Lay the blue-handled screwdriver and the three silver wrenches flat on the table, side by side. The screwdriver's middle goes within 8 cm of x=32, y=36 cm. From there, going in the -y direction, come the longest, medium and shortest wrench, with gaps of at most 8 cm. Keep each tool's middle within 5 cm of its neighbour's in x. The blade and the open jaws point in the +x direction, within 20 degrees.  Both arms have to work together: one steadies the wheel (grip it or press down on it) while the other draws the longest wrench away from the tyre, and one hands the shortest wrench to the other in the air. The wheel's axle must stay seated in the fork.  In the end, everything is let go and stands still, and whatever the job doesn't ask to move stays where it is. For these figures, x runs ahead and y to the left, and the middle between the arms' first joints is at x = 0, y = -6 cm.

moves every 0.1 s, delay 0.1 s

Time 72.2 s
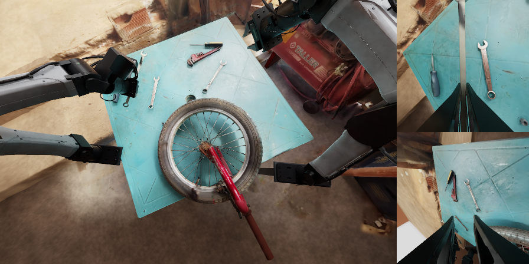C577 R539605352468585542544553428035 L425638333494586550596519479010

R505507501498504498500 L472523493493494489490
R504506502498504499500 L478529491494496490490
R504506502498503499500 L485534491495498491490
R503506502498503499500 L486536489495499493490
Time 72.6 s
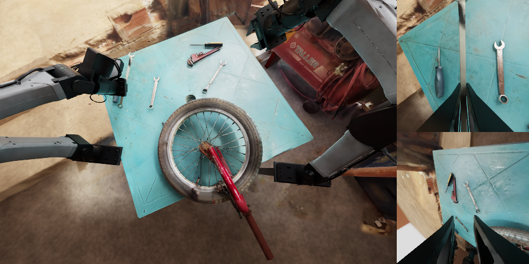C577 R541604352469585543543553427035 L416642334499587549599508489010

R503506502498503499500 L492529489495500495490
R502505502 L498525490495502497490
R502505502 L501524492496503498490
R501504503 L501525491496503499490
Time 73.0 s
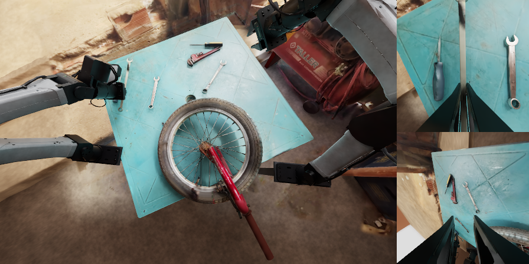C577 R542605352470585543542552425035 L411649333502588548600502493010

R500504502 L500524490495502500490
R500504502 L500524490494502500490
R499504502 L500523491495502500490
R500503502 L500524491495502500490
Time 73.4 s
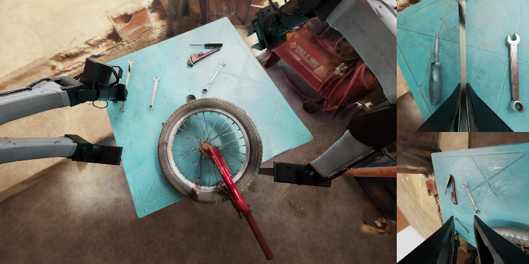C577 R542605352471586542542551425035 L412651333503587549600501492010

R500501501 L500523490495502501490
R500499501 L500523490495502501490
R499498501 L500523490495502500490
R499498501 L499522490495502500490
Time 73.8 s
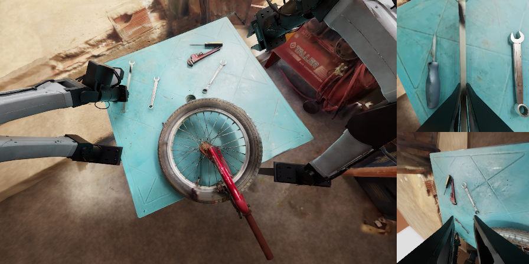C577 R542606352471586542542551424035 L412654334503587549600501492010

L499519490494502501490
L500517490495502501490
L500516491495502500490
L500515491495502500490
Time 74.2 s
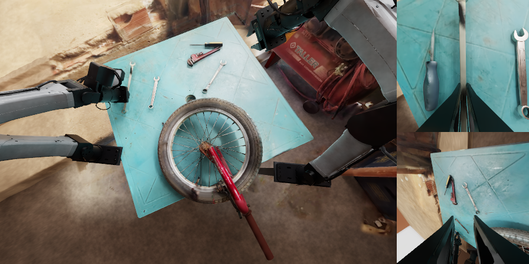C577 R542606352471586542541551425035 L412655333503587548600501492010

L500515491495502500490
L500513492496502500490
L500507495
L500503498
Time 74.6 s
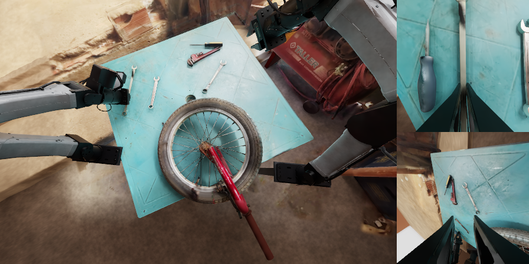C577 R542606352471586542541551425035 L411659331504589545600501491010

hold
hold
hold
hold
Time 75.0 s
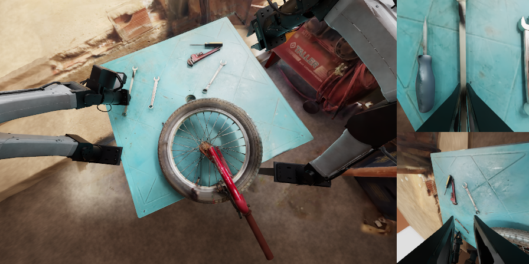C577 R542606352471586542541551425035 L412659331504589545599500490010

L500500500500500501524
L500500500500500501524
L500500500500500500517
hold
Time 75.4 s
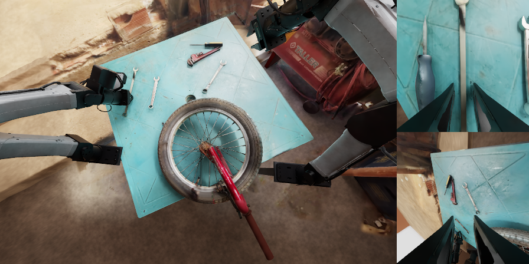C577 R542606352471586542541551425035 L412659331504589545599500490033

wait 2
L501486500
L501471501
L514451514503501499507
L527435529508503497507
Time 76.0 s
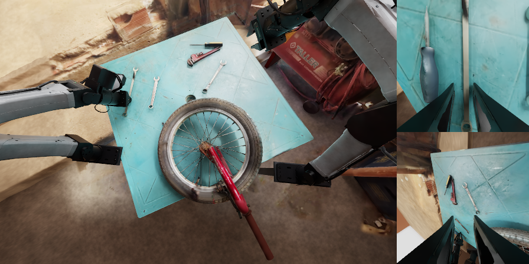C577 R542606352471586542541551425035 L410659328502592540599503490033

L534446533508504497500
L537463529507505498500
L537479525504505500500
L525488516502503501500
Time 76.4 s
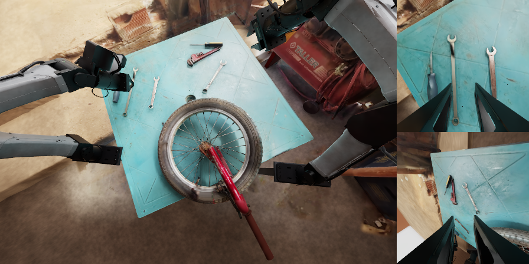C577 R542606352471586542541551425035 L419642338507588546599500486040

L527487517503502500500
L531486519503503499500
L539485522503504499500
L529488515503502499500
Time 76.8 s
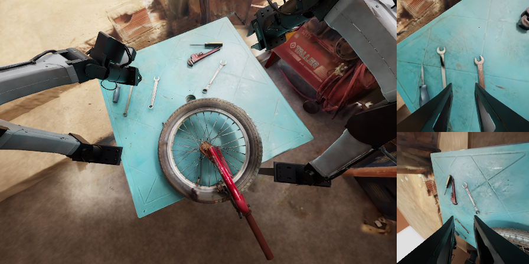C577 R542606352471586542541551425035 L428640344508588547598501481040

L531489514503502499500
L535489515503503499500
L542489518504504499500
L531491512503502499500
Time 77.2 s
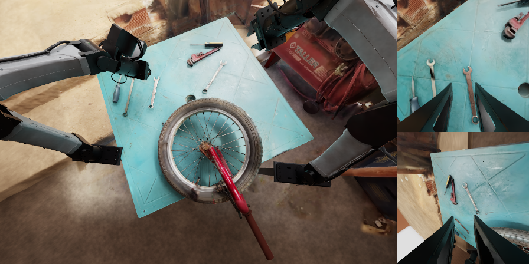C577 R542606352471586542541551425035 L439638350511587549597501476040

L531493510502502499500
L536492512503502499500
L544493513503503499500
L533495508502502499500
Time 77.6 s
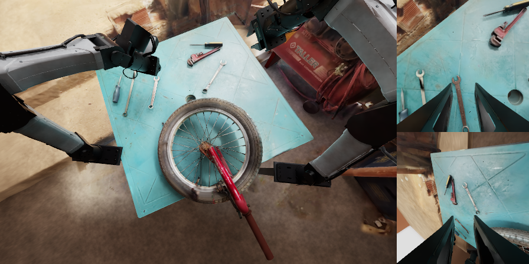C577 R542606352471586542541551425035 L450637354514585550596502471040

L533496507502502499500
L537496507503502498500
L545497508504503498500
L534498504502502498500
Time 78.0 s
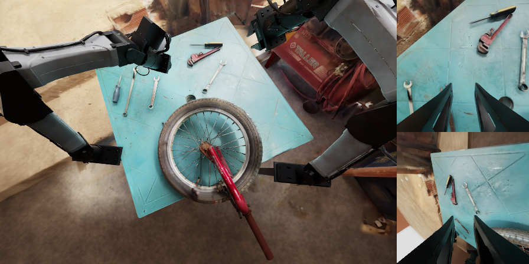C577 R542606352471586542541551425035 L463637358517584551594502466040

L534498504503502498500
L538498504503502498500
L547500503503503498500
L536501500502502498500
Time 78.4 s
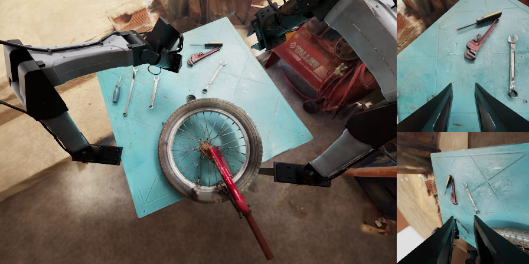C577 R542606352471586542541551425035 L474639359520583553592502462040

L534503498502502499500
L536502499503502498500
L544504497503503498500
L534504495502502499500
